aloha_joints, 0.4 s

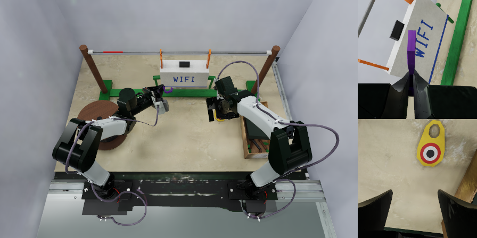R joints 23 90 64 -40 4 13, 309 -180 88, 39 9 -92, 16 -99 -3, 79. L joints -22 91 38 52 31 61, 401 77 195, 60 -80 -3, -42 -28 -86, 7. Camera -171 11 957, 48 -1 -88, 0 -100 1
[-0.382, 1.590, 0.664, 0.900, 0.547, 1.060, 0.08, 0.407, 1.571, 1.115, -0.702, 0.078, 0.223, 0.90]

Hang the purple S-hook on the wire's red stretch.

[-0.318, 1.521, 0.628, 0.938, 0.431, 0.841, 0.00, 0.354, 1.580, 0.977, -0.465, 0.156, 0.254, 0.91]
